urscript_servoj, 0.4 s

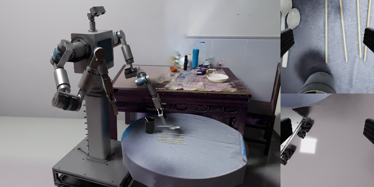R joints 142 -50 -95 -116 66 141 0, 348 -398 351, 22 4 -97, 58 -81 10, 93. L joints -116 -107 155 -65 4 87 -78, 531 73 107, 36 9 -93, 21 -98 -1, 91. Camera 949 -1612 960, -32 88 -34, 94 34 0
servoj([2.4751, -0.8802, -1.6518, -2.0286, 1.1479, 2.4627, -0.0011]) # right
rq_move(2) # right
servoj([-2.0333, -1.8606, 2.7004, -1.1372, 0.0779, 1.5158, -1.3533]) # left
rq_move(6) # left

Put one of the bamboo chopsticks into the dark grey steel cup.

servoj([-2.0158, -1.8665, 2.6973, -1.1043, 0.1070, 1.4771, -1.3562]) # left
rq_move(0) # left
